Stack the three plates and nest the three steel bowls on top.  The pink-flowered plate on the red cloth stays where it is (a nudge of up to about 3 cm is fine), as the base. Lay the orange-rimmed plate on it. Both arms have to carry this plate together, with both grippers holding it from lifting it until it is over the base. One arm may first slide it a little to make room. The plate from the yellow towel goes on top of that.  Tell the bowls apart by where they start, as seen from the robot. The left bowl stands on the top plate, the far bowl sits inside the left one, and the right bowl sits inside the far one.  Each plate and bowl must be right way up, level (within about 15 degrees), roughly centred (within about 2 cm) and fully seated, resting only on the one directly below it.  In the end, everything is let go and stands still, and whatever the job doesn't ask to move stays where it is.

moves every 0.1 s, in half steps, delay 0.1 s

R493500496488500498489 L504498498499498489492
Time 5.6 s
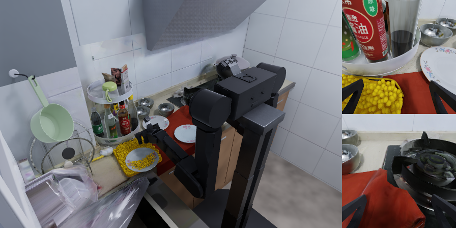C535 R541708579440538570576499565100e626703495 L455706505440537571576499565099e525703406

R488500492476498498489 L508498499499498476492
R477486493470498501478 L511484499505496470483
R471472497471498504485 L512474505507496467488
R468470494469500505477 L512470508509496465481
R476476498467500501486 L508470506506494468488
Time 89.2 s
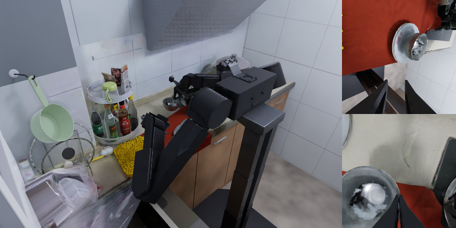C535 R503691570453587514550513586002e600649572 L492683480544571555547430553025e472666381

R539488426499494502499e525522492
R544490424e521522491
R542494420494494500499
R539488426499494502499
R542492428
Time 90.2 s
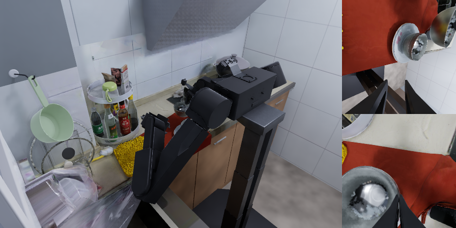C535 R521683541451586514549513586002e604652571 L492683480544571555547430553025e472666381

R533520431497492497499e483504496
R528518442497492497499
R512518458499494502499
R507526467
R509534471496496499499
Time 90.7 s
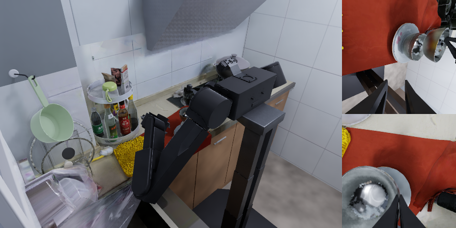C535 R526687532450586514546513588002e602653571 L492683480544571555547430553025e472666381

R508528475495496496499
R504522483
R502520488
R502526488
R503530487
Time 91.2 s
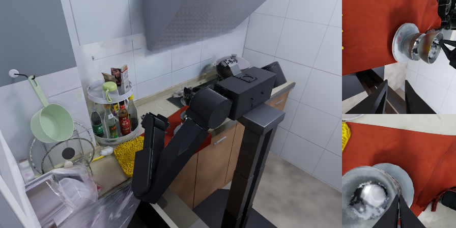C535 R527690530450586512545514588002e603656569 L492683480544571555547430553025e472666381

R504530493
R502524494
R504518495e508522488
R502514494e505518491
R501510496
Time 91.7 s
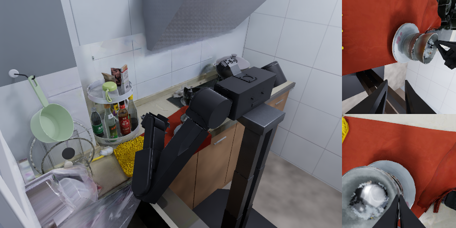C535 R528693529451586512544513589002e604659568 L492683480544571555547430553025e472666381

R501510496
R501508496
R501508496
R501508496
R501508496
R501508496
R500508497
R497504497
R498502496
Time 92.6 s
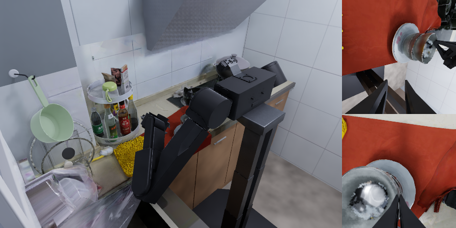C535 R528694529452587512545513588002e605660567 L492683480544571555547430553025e472666381

R498500496
R498500496
R498500496
R498500496
R498500496
R498500496
R498502496
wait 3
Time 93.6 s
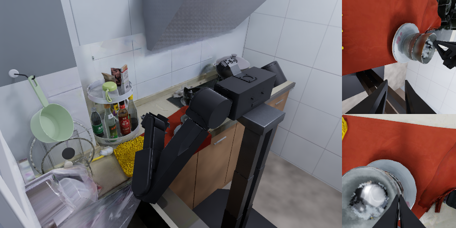C535 R528695529452587511545514588002e605660567 L492683480544571555547430553025e472666381

hold
R502508501
R504512501
R506514502
R506514505
R504514508
R505516507
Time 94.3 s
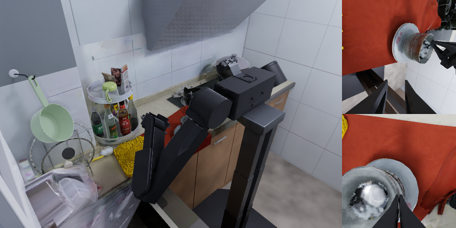C535 R527697528451586510544515589002e606662566 L492683480544571555547430553025e472666381

R506516508
R506510508501502498519e516512493
R508506509501502498519e514508496
R505504510502504501515
R505502507
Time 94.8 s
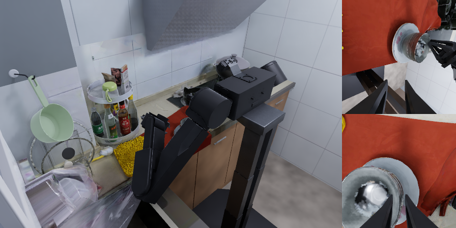C535 R527699528450586510544515588020e607665565 L492683480544571555547430553025e472666381

R506504508
R505504507
R506504505
R506504505
R506504505
R506504505
R506504505
R506504505
R506504505
R505502504
R503502503
hold
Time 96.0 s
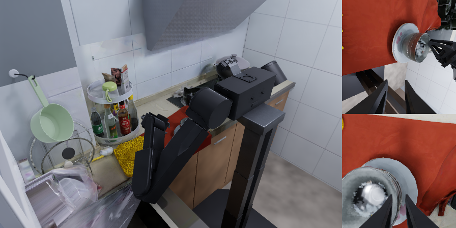C535 R528699528451586511545515588020e608663565 L492683480544571555547430553025e472666381

hold
R507484501
R513468498
R513434503
R509406508503494505500
R513416524506494508509
R519446530505496507509
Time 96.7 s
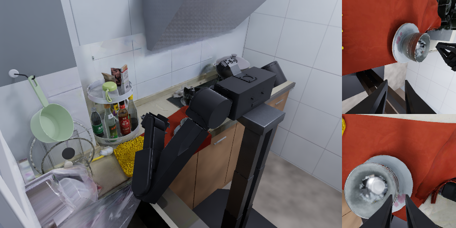C535 R532688530452587511546514588023e608658569 L492683480544571555547430553025e472666381

R524470528500500503505
R515470523
R512476513
R512480510
R511484509e519478508
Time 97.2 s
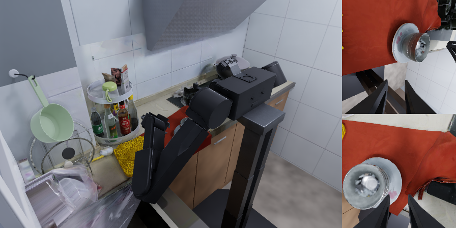C535 R537684537453587512547513587028e616652571 L492683480544571555547430553025e472666381

R509486505e516478509
R508482509
R504478511503498505500
R502478510503498505500
R500480506
